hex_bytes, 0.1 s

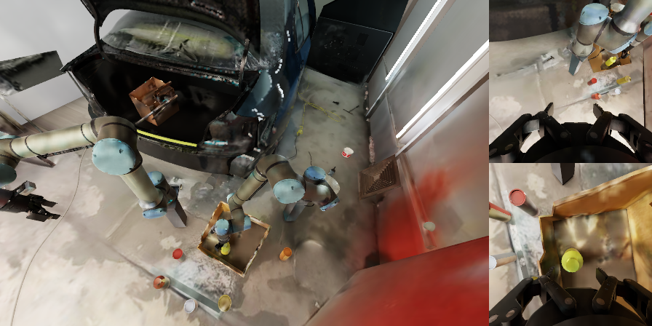R -79 1220 312, 0 100 0, 60 0 80, 87. L -821 781 326, 28 95 17, 74 -10 -67, 87. Camera 1508, 3 77 63, 100 -4 0

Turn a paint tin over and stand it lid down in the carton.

6A58227E1866833822001800800800800800800012
